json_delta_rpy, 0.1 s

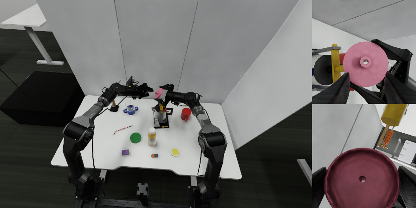R 498 -36 290, 47 80 -38, -86 31 -42, 80. L 471 26 327, 48 -75 -46, -1 -53 85, 41. Camera -116 -43 938, 63 3 -77, 8 -100 3

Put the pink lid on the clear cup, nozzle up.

{"right": {"position": {"x": 0.2, "y": 0.2, "z": -0.5}, "grip": 0.64}, "left": {"grip": 0.40}}
